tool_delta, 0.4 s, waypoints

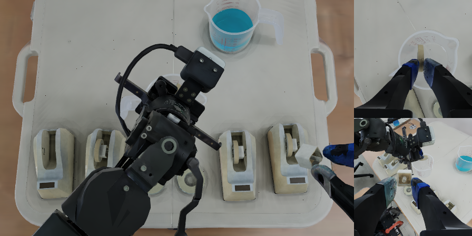R 133 421 80, -76 39 51, 61 18 77, 17. L -21 608 219, 5 80 60, 81 32 -50, 7. Camera 733, -3 96 29, 100 3 0

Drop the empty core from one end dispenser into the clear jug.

R500500500500500500483 L492503505500498500519
